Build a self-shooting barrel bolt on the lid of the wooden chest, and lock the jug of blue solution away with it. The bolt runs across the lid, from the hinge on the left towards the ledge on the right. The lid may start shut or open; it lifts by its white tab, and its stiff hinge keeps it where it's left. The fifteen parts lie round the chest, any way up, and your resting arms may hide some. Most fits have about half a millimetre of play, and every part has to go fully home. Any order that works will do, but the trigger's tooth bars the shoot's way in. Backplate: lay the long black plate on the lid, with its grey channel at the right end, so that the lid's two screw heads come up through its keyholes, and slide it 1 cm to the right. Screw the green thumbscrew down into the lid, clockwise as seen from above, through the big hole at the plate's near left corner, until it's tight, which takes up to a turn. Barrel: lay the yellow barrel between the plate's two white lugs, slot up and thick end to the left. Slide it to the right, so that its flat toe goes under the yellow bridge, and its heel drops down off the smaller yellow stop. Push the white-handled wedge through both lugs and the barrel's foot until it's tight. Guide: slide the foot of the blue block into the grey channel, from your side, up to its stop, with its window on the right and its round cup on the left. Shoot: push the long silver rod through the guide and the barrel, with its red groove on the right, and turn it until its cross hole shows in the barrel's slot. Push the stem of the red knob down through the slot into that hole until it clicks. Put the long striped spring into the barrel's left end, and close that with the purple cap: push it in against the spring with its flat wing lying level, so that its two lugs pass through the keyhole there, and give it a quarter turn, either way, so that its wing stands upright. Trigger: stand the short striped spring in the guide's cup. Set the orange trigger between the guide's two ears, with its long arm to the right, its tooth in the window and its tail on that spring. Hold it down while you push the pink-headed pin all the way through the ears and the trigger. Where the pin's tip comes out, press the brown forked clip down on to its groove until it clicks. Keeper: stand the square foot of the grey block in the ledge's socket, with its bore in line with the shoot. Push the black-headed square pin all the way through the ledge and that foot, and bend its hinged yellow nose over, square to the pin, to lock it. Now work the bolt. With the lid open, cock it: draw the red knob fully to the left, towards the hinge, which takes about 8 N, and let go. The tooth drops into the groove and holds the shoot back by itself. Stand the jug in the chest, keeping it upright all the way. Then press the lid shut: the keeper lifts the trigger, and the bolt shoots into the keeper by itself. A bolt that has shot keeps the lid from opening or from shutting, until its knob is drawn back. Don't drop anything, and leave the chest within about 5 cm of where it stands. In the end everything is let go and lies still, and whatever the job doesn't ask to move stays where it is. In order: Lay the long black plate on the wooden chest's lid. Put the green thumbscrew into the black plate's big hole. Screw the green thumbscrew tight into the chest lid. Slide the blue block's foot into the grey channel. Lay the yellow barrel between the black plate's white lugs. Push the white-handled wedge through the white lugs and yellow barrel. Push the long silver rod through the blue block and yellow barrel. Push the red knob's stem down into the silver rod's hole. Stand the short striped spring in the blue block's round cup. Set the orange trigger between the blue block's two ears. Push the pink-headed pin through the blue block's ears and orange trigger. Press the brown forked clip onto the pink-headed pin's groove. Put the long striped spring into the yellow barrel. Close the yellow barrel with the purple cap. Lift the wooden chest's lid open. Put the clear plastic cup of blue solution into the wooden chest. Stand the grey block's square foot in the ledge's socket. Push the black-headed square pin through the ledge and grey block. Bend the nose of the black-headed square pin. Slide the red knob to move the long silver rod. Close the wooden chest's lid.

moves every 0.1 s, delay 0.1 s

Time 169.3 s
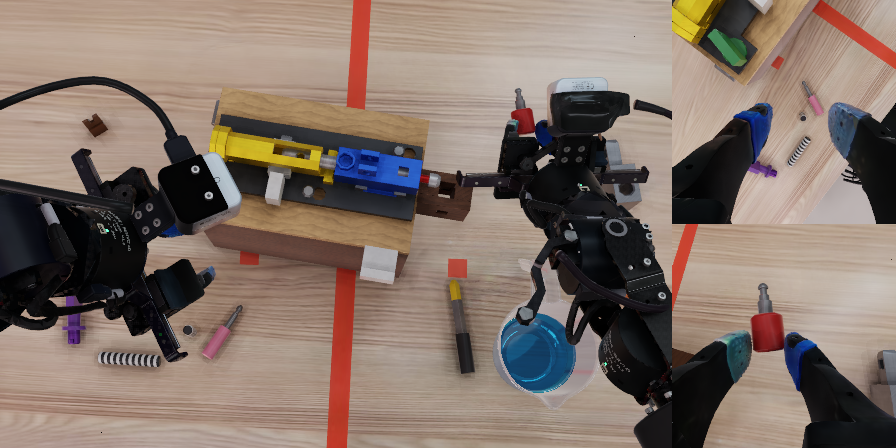C576 R544682318489560579599506509022e567633229 L474660282539591516541498409036e418624236

R495488486513490490490 L532490497500518499494
R495489485512491490490 L533490497500519499500e510493529
R493488484512491490490 L533490497501519498500e509489530
R491487483513490490490 L530490498502519499500
